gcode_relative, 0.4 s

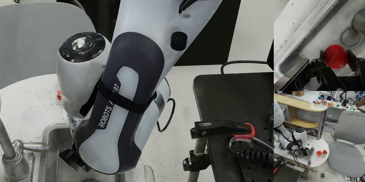R 555 -192 -20, 3 -8 -100, 70 71 -3, 44. Camera 481 287 700, -3 -68 -73, -100 4 0

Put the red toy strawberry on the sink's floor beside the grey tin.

G91 G1 X-0.2 Y0.4 Z-10.8 A0.0 B0.0 C0.0 S3.3
